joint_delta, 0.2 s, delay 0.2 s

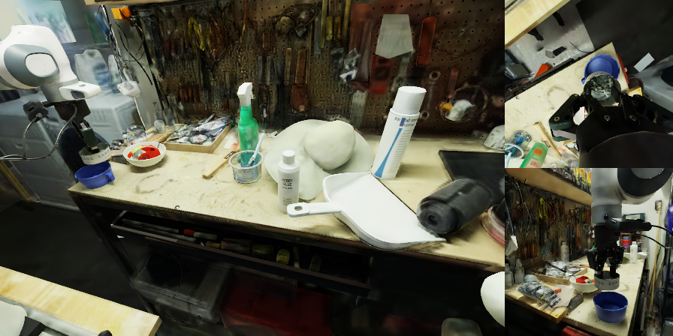R joints 6 -7 6 -141 0 134 40, 450 94 112, -1 1 -100, 49 87 0, 51. Camera -18 -596 434, 79 27 -55, 28 -96 -7

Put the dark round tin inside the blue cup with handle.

R508498515468495531539536
